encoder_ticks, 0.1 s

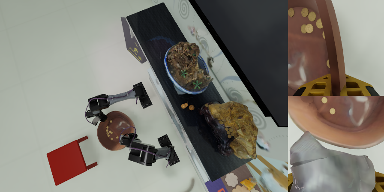R joints 144 124 36 13 0 0, -243 -52 -137, -22 16 -96, 59 80 0, 61. L joints 172 172 98 -11 -22 -31, -429 223 -292, -13 -37 -92, -43 86 -29, 4. Camera -92 4 1055, 9 20 -98, 91 -42 0
3682,3461,2463,2197,2048,2050,61,4009,4010,3167,1919,1794,1696,4

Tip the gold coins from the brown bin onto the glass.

3682,3461,2463,2197,2048,2050,58,4002,3971,3161,1900,1746,1700,0
